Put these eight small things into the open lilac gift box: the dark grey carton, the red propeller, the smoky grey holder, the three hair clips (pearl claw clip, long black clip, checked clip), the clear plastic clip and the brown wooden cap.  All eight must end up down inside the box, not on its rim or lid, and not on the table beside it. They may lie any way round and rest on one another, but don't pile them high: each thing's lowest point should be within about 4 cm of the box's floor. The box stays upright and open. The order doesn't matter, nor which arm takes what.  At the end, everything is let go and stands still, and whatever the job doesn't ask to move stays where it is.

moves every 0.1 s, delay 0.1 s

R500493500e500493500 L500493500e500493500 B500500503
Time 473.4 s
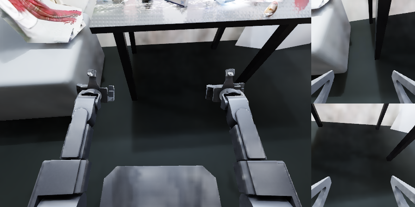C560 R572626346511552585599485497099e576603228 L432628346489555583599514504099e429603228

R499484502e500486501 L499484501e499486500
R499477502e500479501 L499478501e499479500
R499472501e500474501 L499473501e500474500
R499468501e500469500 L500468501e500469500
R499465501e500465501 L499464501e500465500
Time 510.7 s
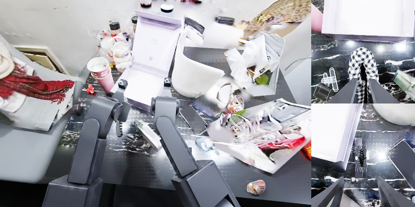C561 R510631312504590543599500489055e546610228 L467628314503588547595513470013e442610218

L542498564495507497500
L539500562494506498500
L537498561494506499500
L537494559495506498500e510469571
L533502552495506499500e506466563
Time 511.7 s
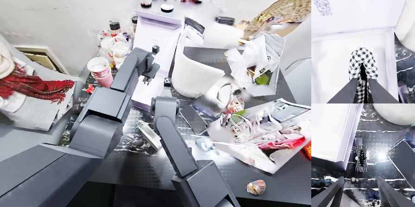C561 R510631312504590543599500489055e546610228 L494637359515594530588501453013e454592273

L502522504498502501500e498486515
L503514508e499485516
L499508509501501502500
L495507508
L497502509
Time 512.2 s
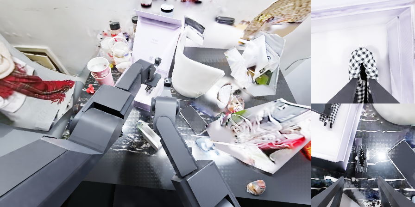C561 R510631312504590543599500489055e546610228 L496651357516596524587498451013e454589276

L498497509
L498492510503501502500
L499490511503501501500
L499490510
L499489510
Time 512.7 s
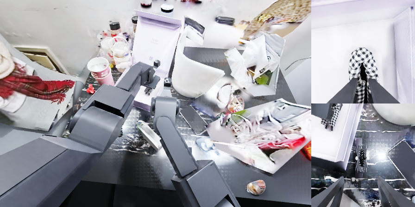C561 R510631312504590543599500489055e546610228 L495654357515596524587499451013e454588277

L499489510
L499489510
L499489510
L500489510
L500489510
L500489510
L500490509
L500494506
L500498502
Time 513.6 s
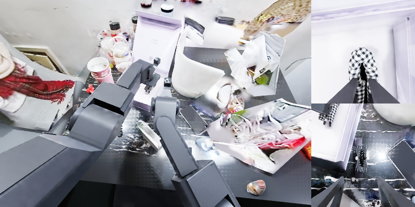C561 R510631312504590543599500489055e546610228 L495652359515595526587500451013e454587278

hold
hold
R500503502 L499500500500500501514
R501507505 L499500500500500501512
R502516509 L499500500500500500509
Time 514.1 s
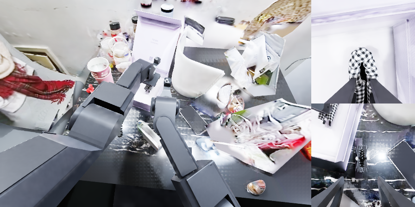C561 R509632312504590544599501490055e546610229 L495652360515595526587500451020e454587278

R505522514e517498520
R507526514e520498523 L500493500
R509525515500499495500 L500487500
R501522508 L502468502501499499500
R498521505 L503453503502497499500
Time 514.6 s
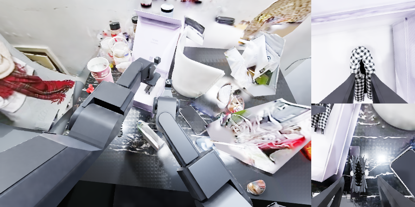C561 R512642319506589544599499489055e552610236 L495649359513596523587501451024e454587278

R498515505e508497514 L499445497504494497500e488510488
R498510506e510496516 L493444489504492497500e484512484
R501504507501498498500 L475466470504492501508
R503505502 L470487454504491499508
R500504499499500500494 L464505442502491499510
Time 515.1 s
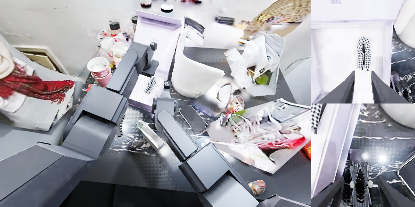C561 R511647321505590543599499489055e554609241 L490629352510596526593500462028e449593270

R500502499500500500494e508498508 L461508442501491499507
R500501500500500501489e510497510 L463501451503491499509
R502498503501498499489 L466498455504492499506e470513450
R501498502500500500489 L468500457503493500508e471508454
R498498500500500500489 L469502457502494501506
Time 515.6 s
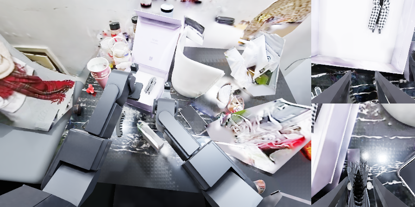C561 R511648321505590543599500490038e557608243 L474634326506596527597500477041e438605244

R498499500500500500489 L477502460501494499507
R498498500500500500489e506497509 L478501463501495499500
R498498500500500500489e508496510 L475500470501495500505e478497467
R500498502501498499489 L476499473502495500500e477495471
R500500500500500500490 L482499476502497500500
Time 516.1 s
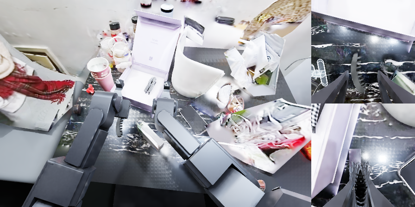C561 R511648321505590543599499490019e558607246 L463637309504596528599500487049e429606226

R498500499500500501494 L487500476500497500500
R498500499500500501494 L490499481
R498500499500500500494e505497506 L488497487501497500500
R499500498500500500504e506497508 L490496491501498500505e485494492
R500498501 L493498492501499500505e485493495
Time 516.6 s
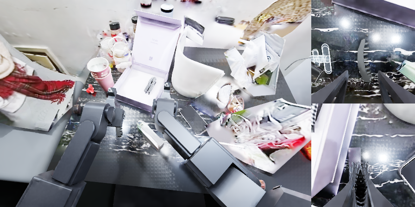C561 R511648321505590543599500489019e559607246 L458638301502596528600500491051e425605217

L495497495
R498498500 L501497496
R498499500 L503498496
R498498501 L502498496
R498498500 L502498496
R498498500 L502498496
R498498501 L502498496
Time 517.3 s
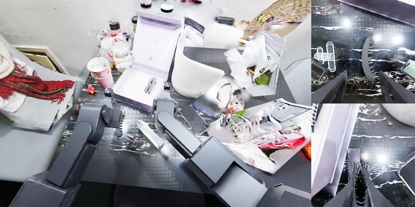C561 R511648321505590543599499490019e560607248 L456638301501596529600501492054e421604217

R498498501 L501498496
R498498500 L500499498
R498499500
R498499500
R498499500
R498499500
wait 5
R500493497
R500486494
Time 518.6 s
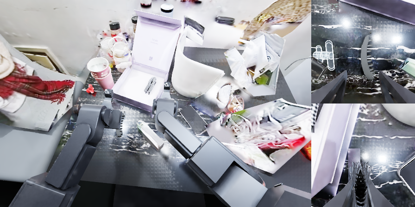C561 R511648321505590543599499489019e560607247 L456638300502596529600501492054e421604216

R497471489507500500500
R499461486514500500500
R496460481523500501500
R496463480529500500500
R485471491518501503500e494504486
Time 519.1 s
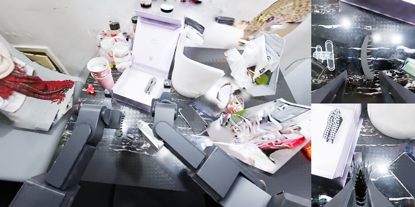C561 R510633317507576564599502488019e561608244 L456638300502596529600501492054e421604216

R476477507506501507500
R465480535495501510500
R456488547484502513500
R460495550481502512500
R481499530489502506500e483480540 Le501500500
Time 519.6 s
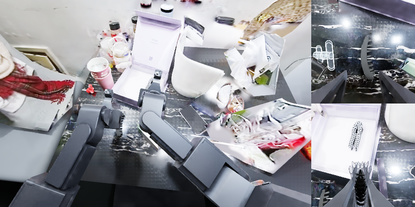C561 R495626326495580560598516486019e552605250 L456638300502596529600501492054e421604216

R499505509496502500500e503489522 Le501500500
R505508497499500497500e511495510 Le501500500
R493509514491501502500
R490502518492500503500e493484524 Le501500500
R495494516498502501500e497486521 Le501500500
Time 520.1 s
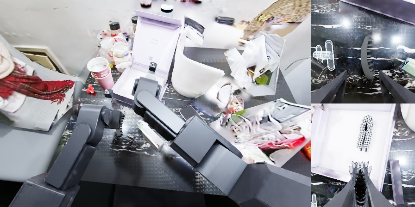C561 R489628333491587549596519482019e548599263 L456638299502596529600501492054e421604216

R491509508494499503500
R492515502493498503500e498493509 Le501500500
R503508505496502500500e501493510 Le500500500
R494508511494500502500
R494510509494500502500e497490512 Le500499500
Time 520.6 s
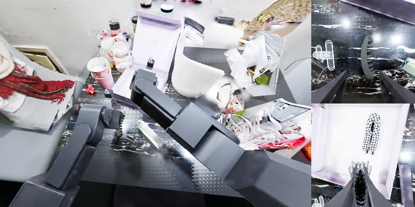C561 R485631336486590541596523481019e546594270 L456638299502596529600501492054e421604216

R502522505493501502500
R499527500492498503500
R504534498492501502500
R504521498495502500500e501496504 Le500499500
R497516496497501501500e500496504
